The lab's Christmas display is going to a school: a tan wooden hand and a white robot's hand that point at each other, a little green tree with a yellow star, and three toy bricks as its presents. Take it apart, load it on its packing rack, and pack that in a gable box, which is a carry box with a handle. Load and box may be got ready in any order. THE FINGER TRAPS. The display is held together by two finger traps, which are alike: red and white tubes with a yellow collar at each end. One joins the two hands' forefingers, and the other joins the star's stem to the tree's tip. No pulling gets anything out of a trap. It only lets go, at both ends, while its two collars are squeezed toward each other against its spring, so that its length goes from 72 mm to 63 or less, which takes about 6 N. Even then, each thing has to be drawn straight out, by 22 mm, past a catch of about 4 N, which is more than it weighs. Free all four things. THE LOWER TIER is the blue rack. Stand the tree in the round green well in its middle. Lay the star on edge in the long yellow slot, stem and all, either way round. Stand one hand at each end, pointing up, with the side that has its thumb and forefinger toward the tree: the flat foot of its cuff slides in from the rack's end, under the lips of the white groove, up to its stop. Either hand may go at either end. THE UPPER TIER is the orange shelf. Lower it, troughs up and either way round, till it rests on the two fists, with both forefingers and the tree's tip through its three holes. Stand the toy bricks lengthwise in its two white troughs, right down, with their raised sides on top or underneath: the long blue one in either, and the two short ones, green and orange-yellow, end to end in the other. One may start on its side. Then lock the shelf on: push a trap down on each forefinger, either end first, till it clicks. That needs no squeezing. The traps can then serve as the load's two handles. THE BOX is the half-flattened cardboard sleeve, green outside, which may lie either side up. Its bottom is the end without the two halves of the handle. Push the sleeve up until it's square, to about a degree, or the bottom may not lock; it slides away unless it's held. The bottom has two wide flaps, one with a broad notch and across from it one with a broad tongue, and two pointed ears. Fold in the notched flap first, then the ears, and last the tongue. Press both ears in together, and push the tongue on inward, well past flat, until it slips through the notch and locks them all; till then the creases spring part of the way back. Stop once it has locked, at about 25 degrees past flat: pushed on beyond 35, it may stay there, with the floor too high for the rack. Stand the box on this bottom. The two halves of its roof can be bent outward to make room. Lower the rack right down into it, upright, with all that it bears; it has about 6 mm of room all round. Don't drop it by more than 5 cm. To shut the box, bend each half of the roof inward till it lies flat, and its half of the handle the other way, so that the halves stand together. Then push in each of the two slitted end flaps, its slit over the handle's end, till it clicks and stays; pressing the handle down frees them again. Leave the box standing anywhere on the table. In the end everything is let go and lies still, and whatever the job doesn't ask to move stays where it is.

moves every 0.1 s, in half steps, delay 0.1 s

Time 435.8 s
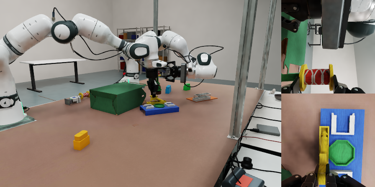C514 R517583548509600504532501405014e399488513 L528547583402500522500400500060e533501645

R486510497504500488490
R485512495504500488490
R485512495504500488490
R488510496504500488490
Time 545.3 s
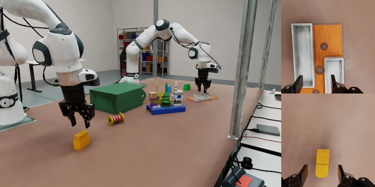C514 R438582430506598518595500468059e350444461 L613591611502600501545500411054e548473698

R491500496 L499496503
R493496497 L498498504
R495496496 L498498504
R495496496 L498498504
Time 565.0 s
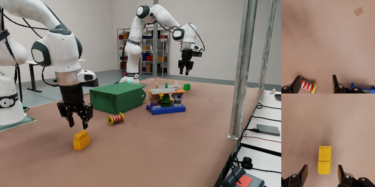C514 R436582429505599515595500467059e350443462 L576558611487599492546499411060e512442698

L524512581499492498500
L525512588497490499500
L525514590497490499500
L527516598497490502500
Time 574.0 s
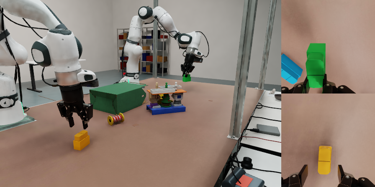C514 R436582429505599515595500467059e350443462 L586566647474595483552499415026e511441704

L470436427500498504490
L466432418500500504490
L472438431
L470438427
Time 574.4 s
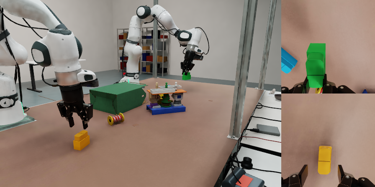C514 R436582429505599515595500467059e350443462 L583561637473595485550500413026e509440701

L467436427498498504490
L464434419498500504490
L468442433
L466442429499500505490
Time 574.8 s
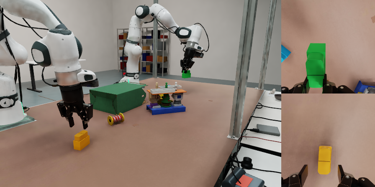C514 R436582429505599515595500467059e350443462 L580556627473595485547499412026e508440699

L464442426
L461440416499500505490
L467448431
L465452428499500505490
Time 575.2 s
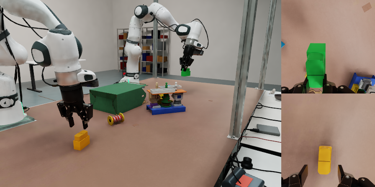C514 R436582429505599515595500467059e350443462 L576550617473595486545499411026e508440696

L465454423499500505490
L461454414500502507490
L470460432500500507490
L469464430500502507490e525512487
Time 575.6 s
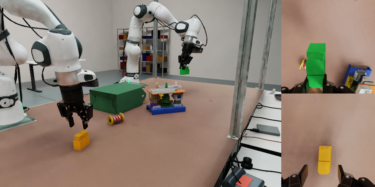C514 R436582429505599515595500467059e350443462 L571546606474595486543499410026e508440694

L470466427500502507490
L466466418501504506490
L474470434501502506490
L472472431501502506490
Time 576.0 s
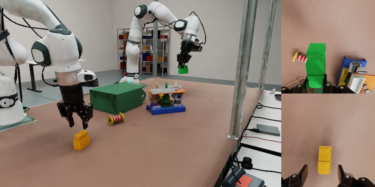C514 R436582429505599515595500467059e350443462 L566543596473595486541498409026e510441692

L471472429500502507490
L465472420501502506490
L473474437501502506490
L471476433502502508490
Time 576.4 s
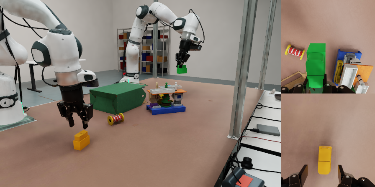C514 R436582429505599515595500467059e350443462 L561541586473595487538498408026e514444690

L469478430502502508490
L464478419501502506490
L471480433501500506490
L468484433501500506490
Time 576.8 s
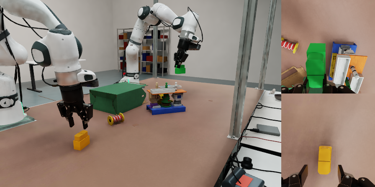C514 R436582429505599515595500467059e350443462 L556541575472595488536498407026e518447686

L469484430501502506490
L464484421503502505490
L470484436503500505490e521530454
L467486431503500505490
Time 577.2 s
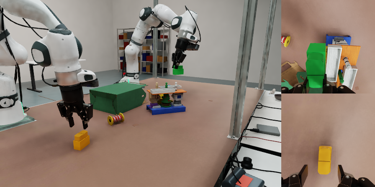C514 R436582429505599515595500467059e350443462 L550541565472595488533498406026e521450681

L468486428503502505490
L464486421503502505490
L471484433503500505490
L469486430501500506490
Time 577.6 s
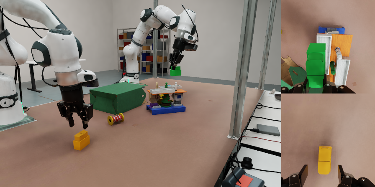C514 R436582429505599515595500467059e350443462 L544541555471595489531498405026e523454673

L468488428503502505490
L465488420503502505490
L472486435503500505490
L469490430503500505490
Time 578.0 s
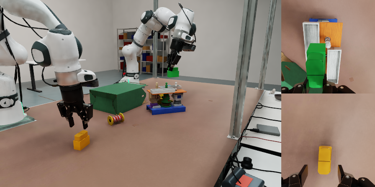C514 R436582429505599515595500467059e350443462 L539541544471595490528498404026e524460666

L468492428503500505490
L469492425503500505490
L472512440503500505490
L479526459503498505490
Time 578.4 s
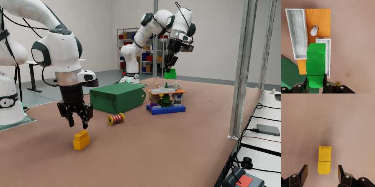C514 R436582429505599515595500467059e350443462 L533543534471595491526498403026e524466657

L489530478503498505490
L499528494503496505490
L506518499500494504490
L507512500499494503490
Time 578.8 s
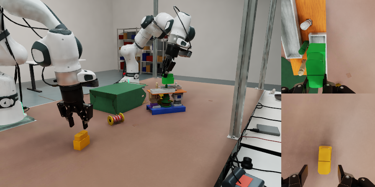C514 R436582429505599515595500467059e350443462 L530549531469595493525500403026e524471653

L505508501e499496503
L500508504e498492504
L499506505
L494504506
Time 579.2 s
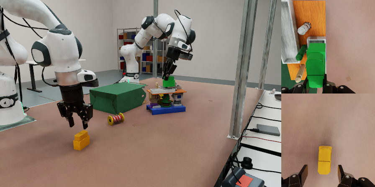C514 R436582429505599515595500467059e350443462 L531553531470595492526500403026e524472652

L493500507
L494494506
L494488506
L496484505
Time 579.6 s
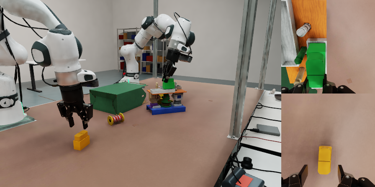C514 R436582429505599515595500467059e350443462 L531556531470595492526500403026e525472652

L495482503
L495482503
L496482505
L496482505
L496482505
L496482505
L493484504497498507490
L493488504497496507490
L494490506497498507490
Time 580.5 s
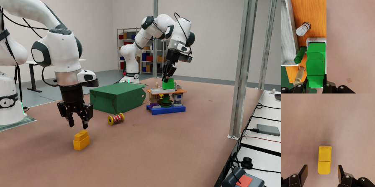C514 R436582429505599515595500467059e350443462 L531556531470595492527500404026e525472653

L495492508
L495490508
L494490506
L494488506
